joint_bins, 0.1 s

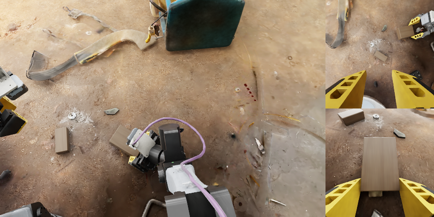R joints 24 101 37 13 -35 -40, 289 24 22, 23 73 -64, 97 -25 5, 69. L joints 36 79 85 -86 22 63, 234 302 244, 35 -21 -91, -49 -87 1, 48. Camera 101 -106 744, 43 12 -89, 26 -97 0

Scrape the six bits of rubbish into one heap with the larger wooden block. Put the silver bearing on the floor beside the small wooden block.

122 124 125 124 125 122 77 128 128 128 128 128 128 133
